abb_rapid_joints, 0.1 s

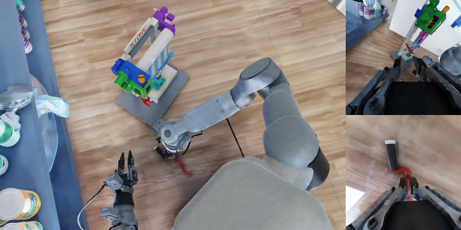R joints -25 54 -63 85 125 -22 51, 266 -121 15, -10 9 -99, -6 -99 -8, 7. L joints 86 -58 -5 -104 -43 0 14, 368 20 252, 69 -67 -27, -50 -71 50, 30. Camera 116 44 1433, 19 -20 -96, -72 -69 0
T_ROB_R: MoveAbsJ [-25.1,53.6,-62.9,85.3,125.1,-21.7,50.7], vmax, fine, tool0;
T_ROB_R: g_MoveTo 7.2;
T_ROB_L: MoveAbsJ [86.2,-58.3,-5.0,-104.0,-42.5,0.5,13.7], vmax, fine, tool0;
T_ROB_L: g_MoveTo 30.2;

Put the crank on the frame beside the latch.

T_ROB_R: MoveAbsJ [-25.0,53.3,-62.8,85.7,125.2,-21.7,50.8], vmax, fine, tool0;
T_ROB_R: g_MoveTo 0.0;
T_ROB_L: g_MoveTo 30.1;
